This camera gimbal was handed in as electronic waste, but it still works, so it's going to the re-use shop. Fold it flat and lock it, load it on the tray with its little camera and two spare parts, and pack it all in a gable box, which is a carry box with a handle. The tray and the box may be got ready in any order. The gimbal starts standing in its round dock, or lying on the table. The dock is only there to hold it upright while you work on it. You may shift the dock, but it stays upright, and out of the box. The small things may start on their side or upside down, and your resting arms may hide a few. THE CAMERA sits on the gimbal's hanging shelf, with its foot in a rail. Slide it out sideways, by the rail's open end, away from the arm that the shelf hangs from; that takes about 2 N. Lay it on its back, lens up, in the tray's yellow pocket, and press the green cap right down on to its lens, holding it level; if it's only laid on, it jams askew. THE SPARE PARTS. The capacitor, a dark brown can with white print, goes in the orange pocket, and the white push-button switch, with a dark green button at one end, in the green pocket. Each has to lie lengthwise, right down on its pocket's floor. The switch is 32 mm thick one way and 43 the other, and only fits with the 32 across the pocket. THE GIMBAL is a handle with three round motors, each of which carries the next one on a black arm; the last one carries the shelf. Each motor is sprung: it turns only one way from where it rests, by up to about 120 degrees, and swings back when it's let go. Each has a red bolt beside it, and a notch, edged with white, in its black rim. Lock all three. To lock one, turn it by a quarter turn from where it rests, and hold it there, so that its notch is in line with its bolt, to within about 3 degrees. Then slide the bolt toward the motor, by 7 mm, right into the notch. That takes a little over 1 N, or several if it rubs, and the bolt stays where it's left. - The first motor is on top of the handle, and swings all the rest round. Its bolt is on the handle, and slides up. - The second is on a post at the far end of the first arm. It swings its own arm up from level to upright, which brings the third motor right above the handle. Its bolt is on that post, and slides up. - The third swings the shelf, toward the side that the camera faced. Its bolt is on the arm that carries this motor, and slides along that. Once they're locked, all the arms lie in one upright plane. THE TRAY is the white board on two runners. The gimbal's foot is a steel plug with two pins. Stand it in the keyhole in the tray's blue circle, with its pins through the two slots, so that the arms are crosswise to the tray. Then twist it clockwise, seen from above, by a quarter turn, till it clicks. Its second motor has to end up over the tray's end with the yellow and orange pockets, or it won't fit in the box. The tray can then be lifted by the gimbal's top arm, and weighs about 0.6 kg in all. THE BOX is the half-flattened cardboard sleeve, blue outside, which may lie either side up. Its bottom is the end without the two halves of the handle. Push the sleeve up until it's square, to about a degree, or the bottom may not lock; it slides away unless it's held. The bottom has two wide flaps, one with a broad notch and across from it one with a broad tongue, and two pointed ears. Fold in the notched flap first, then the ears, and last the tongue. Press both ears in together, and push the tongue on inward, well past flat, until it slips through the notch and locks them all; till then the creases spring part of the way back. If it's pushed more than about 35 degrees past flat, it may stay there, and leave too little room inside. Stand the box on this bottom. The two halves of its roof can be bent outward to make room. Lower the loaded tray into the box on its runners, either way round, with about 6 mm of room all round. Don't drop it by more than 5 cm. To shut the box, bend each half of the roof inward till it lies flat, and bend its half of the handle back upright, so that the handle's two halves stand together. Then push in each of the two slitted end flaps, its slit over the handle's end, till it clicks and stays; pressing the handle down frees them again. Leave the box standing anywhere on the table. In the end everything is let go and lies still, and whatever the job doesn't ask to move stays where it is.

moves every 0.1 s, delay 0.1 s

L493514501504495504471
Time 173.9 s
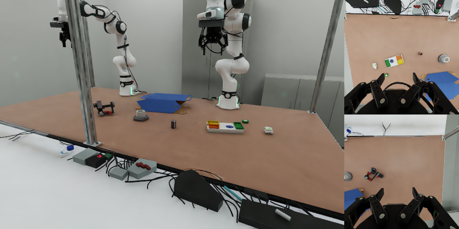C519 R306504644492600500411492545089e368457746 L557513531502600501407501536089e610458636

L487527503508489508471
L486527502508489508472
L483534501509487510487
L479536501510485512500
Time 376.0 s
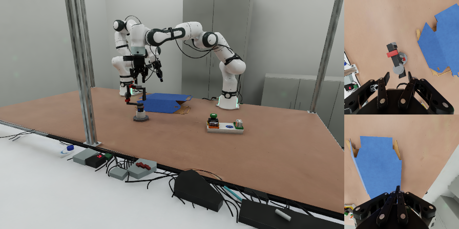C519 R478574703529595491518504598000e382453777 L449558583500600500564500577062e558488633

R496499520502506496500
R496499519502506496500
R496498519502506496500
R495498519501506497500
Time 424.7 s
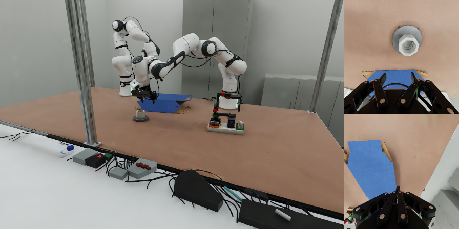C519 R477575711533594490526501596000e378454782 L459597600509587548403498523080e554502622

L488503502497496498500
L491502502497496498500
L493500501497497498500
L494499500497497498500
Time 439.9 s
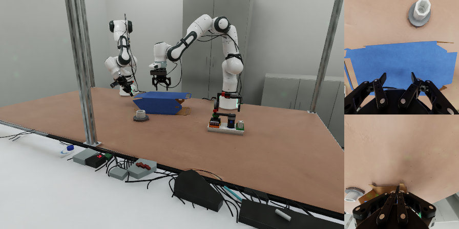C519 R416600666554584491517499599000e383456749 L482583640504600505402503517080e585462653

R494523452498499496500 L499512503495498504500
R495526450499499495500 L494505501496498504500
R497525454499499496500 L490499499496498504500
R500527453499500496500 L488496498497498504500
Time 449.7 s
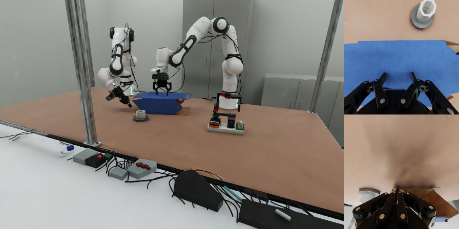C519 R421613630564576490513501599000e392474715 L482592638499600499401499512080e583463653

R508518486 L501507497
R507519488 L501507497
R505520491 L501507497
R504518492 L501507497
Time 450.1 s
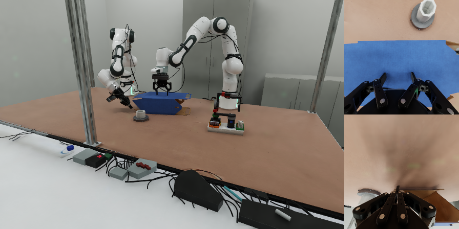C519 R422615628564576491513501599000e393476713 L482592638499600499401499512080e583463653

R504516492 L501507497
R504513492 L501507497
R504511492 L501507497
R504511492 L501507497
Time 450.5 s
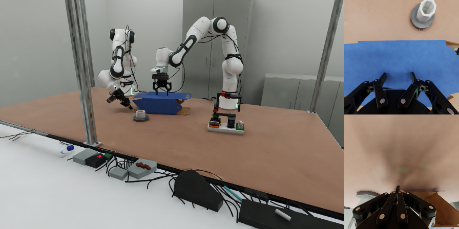C519 R422616628564576492513500599000e393478712 L482592638499600499401499512080e583463653

R504511492 L501507498
R504511492 L501507497
R504511492 L501507497
R504511492 L501507497
R504510493 L501507497
R503508495 L501507497
R502505497 L501507497
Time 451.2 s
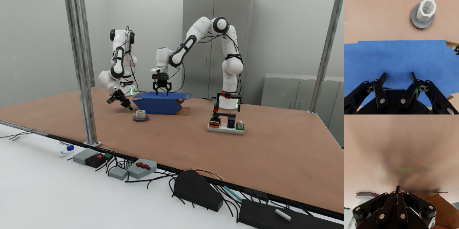C519 R423618627564577492512500599000e394479711 L482592638499600499401499512080e583463653

R501501498 L501507497
L501507497
R500498499 L501507497
L501507497
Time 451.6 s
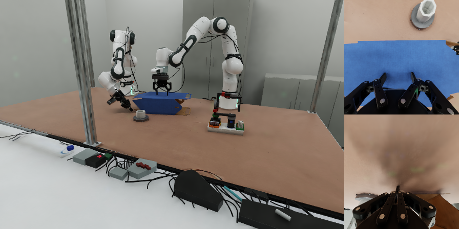C519 R423619626564577492513500599000e394480710 L482592638499600499401499512080e583463653

L501507497
L501507497
L501507497
L501507497
L501507497
L501507497
L501507497
L501507497
L501507497
L501507497
R503499501 L501507497
R506499501 L501507497
R508499501 L501507497
R509500500 L501507498
R509500499 L501507497
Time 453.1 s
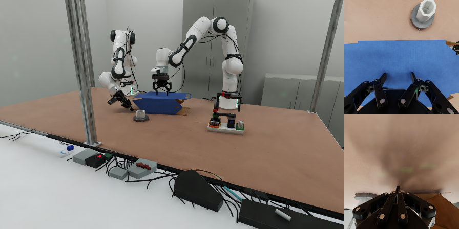C519 R425619626564576492513499599000e395480710 L482592638499600499401499512080e583463653

R509500499 L501507498
R510497498499500496500 L501507497
R511494497498500492500 L501507497
R512492497497500488500 L501507498
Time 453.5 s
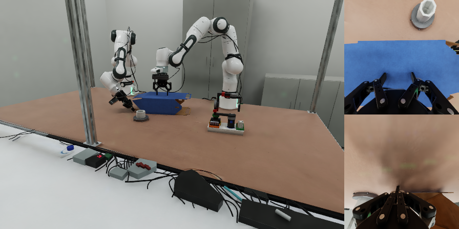C519 R427619626565576492514499599000e396480710 L482592638499600499401499512080e583463653

R513491498497498485500 L501507497
R511492498497498483500 L501507498
R510493498497498482500 L501507498
R510496497496498485500 L501507497
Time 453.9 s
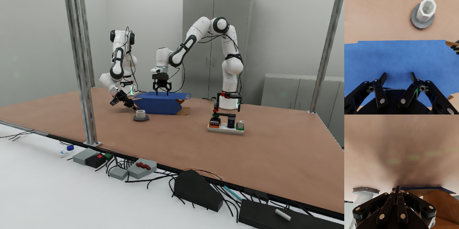C519 R431616626573567490514499599000e394481709 L482592638499600499401499512080e583463653

R511499496496498487500 L501507497
R511500496497498491500 L501507497
R513501496498498493500 L501507497
R513502496498498494500 L501507498
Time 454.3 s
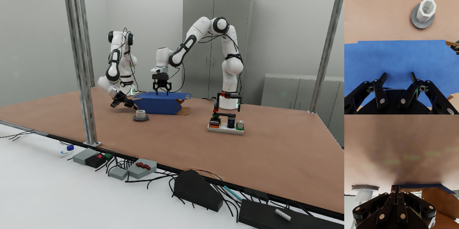C519 R433615626580559489514499599000e391482707 L482592638499600499401499512080e583463653

R513503496498498494500 L501507498
R509502496497498495500 L501507497
R506502496498499495500 L501507497
R503501495498499496500 L501507498
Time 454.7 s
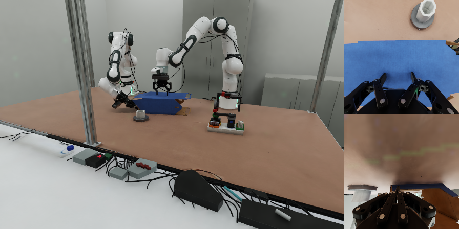C519 R435616626581558490514498599000e391483706 L482592638499600499401499512080e583463653

R502500496498499496500 L501507498
R502500496498498496500 L501507497
R502500496498498497500 L501507498
R502500496498498497500 L501507498
R502500496498498497500 L501507497
R502500497498498497500 L501507498
R502500497498498497500 L501507498
R502500497498498497500 L501507498
R502500497498498497500 L501507498
R502500497498498497500 L501507498
R502500497498499497500 L501507498
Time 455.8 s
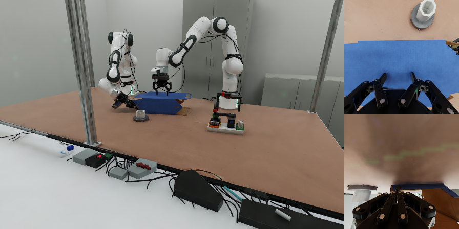C519 R436616626582556489514499599000e391484706 L482592638499600499401499512080e583463653

R501500498 L501507498
L501507498
L501507498
L501507498
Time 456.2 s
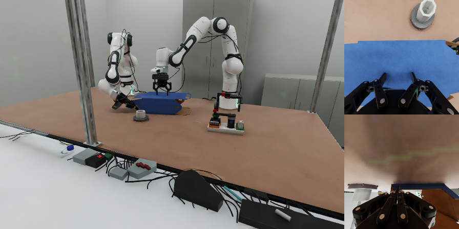C519 R436616625583554489513500599000e390485705 L482592638499600499401499512080e583463653

L501507497
R505502501 L501507498
R510504503500500499500 L501507498
R513504505 L501507498
R514505507500500498500 L501507498
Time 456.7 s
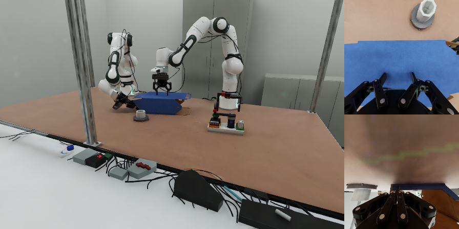C519 R437616625584554489513500599000e390485704 L482592638499600499401499512080e583463653

R512504510 L501507498
R510502513 L501507498
R509500516 L501507498
R509498519500501499500 L501507498
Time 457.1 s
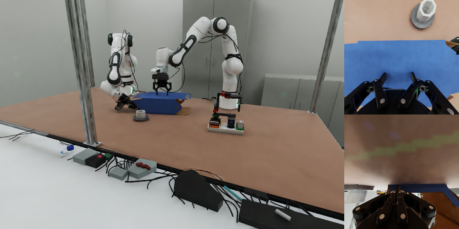C519 R441618627585552490512500599000e391486704 L482592638499600499401499512080e583463653

R509496521500501498500 L501507498
R509494522 L501507498
R510491521500500498500 L501507498
R512488520499500497500 L501507498
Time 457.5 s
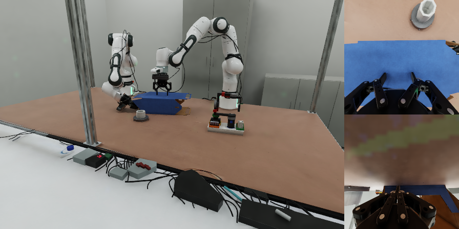C519 R443619630586550489513500599000e391486704 L482592638499600499401499512080e583463653

R514485517499500496500 L501507498
R516483515499500496500 L501507498
R513483513500500497500 L501507498
R514482512500500497500 L501507498
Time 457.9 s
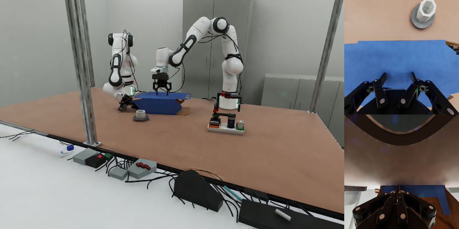C519 R446619632587548488513500599000e391486704 L482592638499600499401499512080e583463653

R515482511500500497500 L501507498
R516482511500500496500 L501507498
R516483511500500496500 L501507498
R516484510500499497500 L501507498
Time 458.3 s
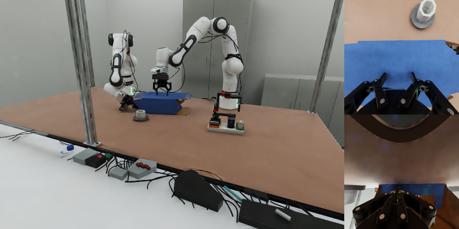C519 R448618632588546488513500599000e391486704 L482592638499600499401499512080e583463653

R514486510 L501507498
R512487509 L501507498
R511488509 L501507498
R511488509 L501507498
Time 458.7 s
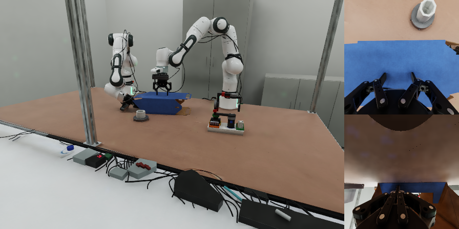C519 R449617632589545488513500599000e391486704 L482592638499600499401499512080e583463653

R511488509 L501507498
R511489509 L501507498
R511489510 L501507498
R511489510 L501507498
R511489510 L501507498
R502490509 L501507498
R493492508 L501507498
R484493508 L501507498
R475496507500500501500 L501507498
R469497505501496502500 L501507498
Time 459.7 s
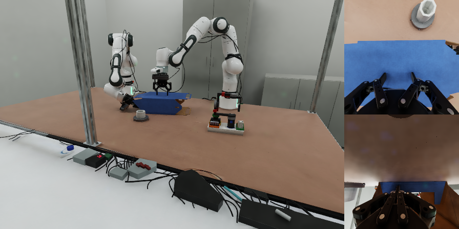C519 R448616631589544488514500599000e390486704 L482592638499600499401499512080e583463653

R466497505501492502500 L501507498
R467495498501485501500 L501507498
R468494490502479501500 L501507498
R472497482502476501500 L501507498
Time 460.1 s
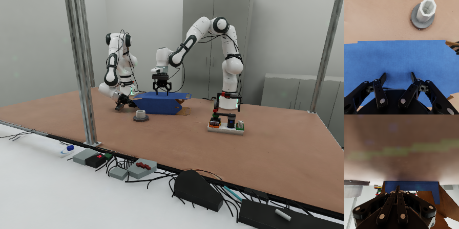C519 R440615631590543492508502600000e387486703 L482592638499600499401499512080e583463653

R475501476503476501500 L501507498
R482506471503479501500 L501507498
R487510467504482501500 L501507498
R492510465504485501500 L501507498
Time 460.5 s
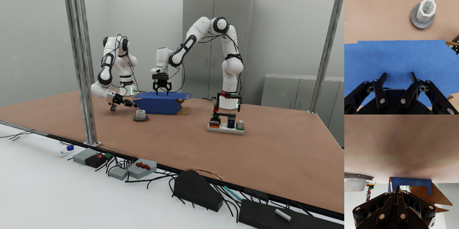C519 R433610623590541513484504599000e382496697 L482592638499600499401499512080e583463653

R495509464504486501500 L501507498
R499503473504489502500 L501507498
R503498482503492503500 L501507498
R506491492503494503500 L501507498
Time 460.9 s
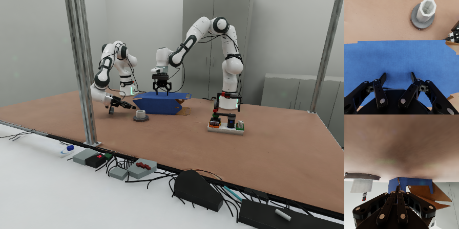C519 R432610614589539522474503597000e380508691 L482592638499600499401499512080e583463653

R509485500503496504500 L501507498
R506487503503497504500 L501507498
R502492505503498505500 L501507498
R501496513503498505500 L501507498
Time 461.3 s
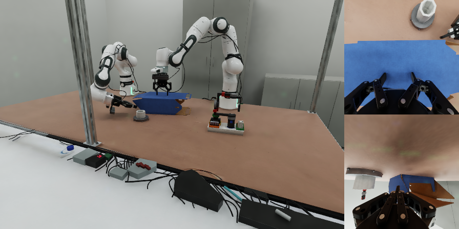C519 R435607611589537525471504596000e381511690 L482592638499600499401499512080e583463653

R501497519503498505500 L501507498
R503497525504498504500 L501507498
R504497530504498503500 L501507498
R506496532503498502500 L501507498
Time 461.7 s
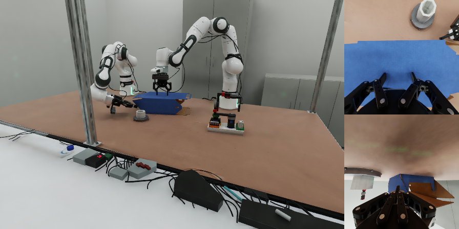C519 R436607613589537526471503596000e381510691 L482592638499600499401499512080e583463653

R508496533503498501500 L501507498
R511496531502498500500 L501507498
R513495529502499499500 L501507498
R516495525503499497500 L501507498
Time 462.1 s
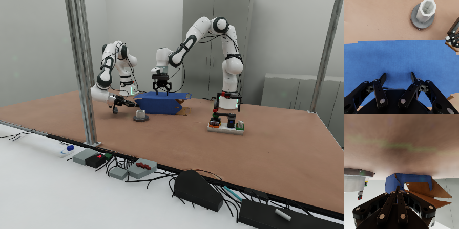C519 R439607619590534528470501595000e381508691 L482592638499600499401499512080e583463653

R517495522503500496500 L501507498
R513494517503500497500 L501507498
R512494513 L501507498
R512494511 L501507498
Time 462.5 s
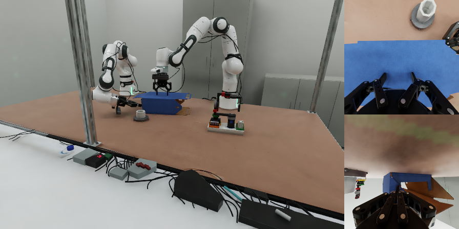C519 R443608622591530529469501595000e382507692 L482592638499600499401499512080e583463653

R514494510 L501507498
R515494510 L501507498
R515495509 L501507498
R516495507 L501507498
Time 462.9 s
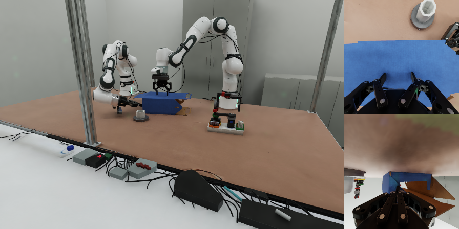C519 R444607623591529530469501595000e382507692 L482592638499600499401499512080e583463653

R516496506 L501507498
R514497506 L501507498
R511498505 L501507498
R509499505501502502500 L501507498
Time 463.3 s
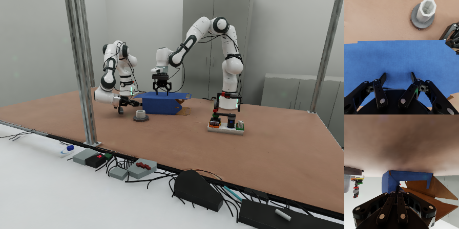C519 R447607624591527530468501595000e382507692 L482592638499600499401499512080e583463653

R508499504501502503500 L501507498
R508499504501502503500 L501507498
R508499504501501503500 L501507498
R508499504501501503500 L501507498
R507499504501501503500 L501507498
R507499504501501503500 L501507498
R508499504501501503500 L501507498
R507499504501501503500 L501507498
R507499504501501503500 L501507498
R508499504501501503500 L501507498
R507499504501501503500 L501507498
R507499504501501503500 L501507498
R507499504501501503500 L501507498
R508499504501501503500 L501507498
R507499504501501503500 L501507498
R507499504501501503500 L501507498
R507499504501502503500 L501507498
R506499504501502503500 L501507498
R506498504501502503500 L501507498
R506498503500501503500 L501507498
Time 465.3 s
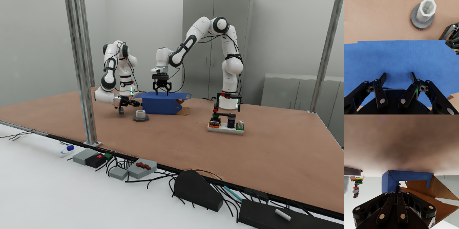C519 R447607624592527530469501595000e383507692 L482592638499600499401499512080e583463653

R506498503500501503500 L501507498
R506498503500501503500 L501507498
R492500502500503504500 L501507498
R479502501500505506500 L501507498
R466504501499507507500 L501507498
R456503501499508508500 L501507498
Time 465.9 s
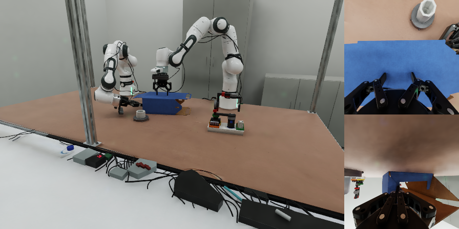C519 R445608624591529528470500595000e382507692 L482592638499600499401499512080e583463653

R458502510499511507500 L501507498
R465501518499512507500 L501507498
R480501534500516506500 L501507498
R492500546501519506500 L501507498
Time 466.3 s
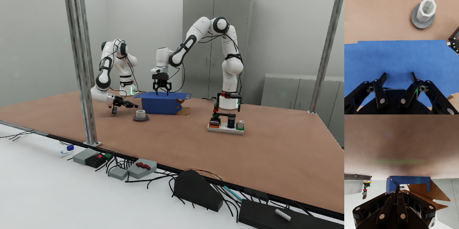C519 R435610623592533519480500598000e379502694 L482592638499600499401499512080e583463653

R498498542501514505500 L501507498
R501496548501514506500 L501507498
R503496549501516506500 L501507498
R502496540500513506500 L501507498
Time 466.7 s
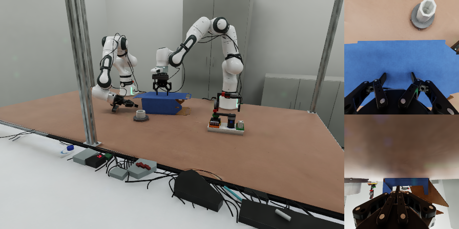C519 R434612633594535504496499600000e380491700 L482592638499600499401499512080e583463653

R502496547501514506500 L501507498
R502496549501516506500 L501507498
R501496540500513505500 L501507498
R501496546501514505500 L501507498
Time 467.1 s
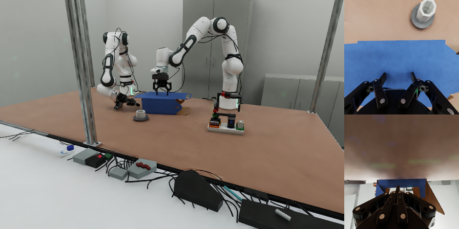C519 R435613643592538490511499599000e381482706 L482592638499600499401499512080e583463653

R501496548501516505500 L501507498
R500495539500512505500 L501507498
R501495545501513505500 L501507498
R501494546501515506500 L501507498
